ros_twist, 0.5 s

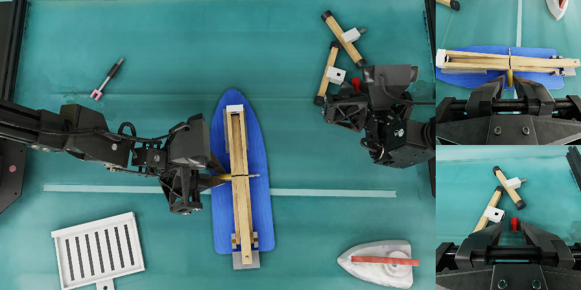R 176 -251 18, 82 3 -57, 3 -100 -2, 28. L -7 12 32, -4 -75 -66, -99 -6 14, 12. Camera -164 5 799, 27 1 -96, 0 -100 -1

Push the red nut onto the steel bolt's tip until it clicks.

right_twist: {linear: {x: -0.001, y: 0.001, z: 0.000}, angular: {x: 0.00, y: 0.00, z: 0.00}}
right_gripper: {position: 0.028}
left_twist: {linear: {x: 0.000, y: 0.000, z: 0.000}, angular: {x: 0.00, y: 0.00, z: 0.00}}
left_gripper: {position: 0.000}
